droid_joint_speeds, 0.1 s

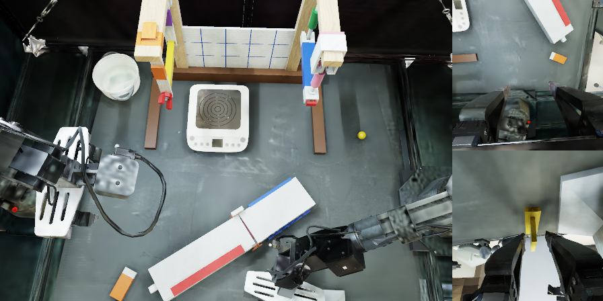R joints 18 20 19 41 40 92, -248 -75 38, -48 11 -87, -20 -98 -1, 29. L joints -18 -28 17 2 90 -18, -59 240 278, -1 -16 -99, -100 0 1, 60. Camera -183 23 836, 36 2 -93, 5 -100 0

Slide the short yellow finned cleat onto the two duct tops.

[0.00, 0.01, 0.00, 0.01, 0.00, -0.01, 0.87, 0.00, 0.00, 0.00, 0.00, 0.00, 0.00, 0.00]
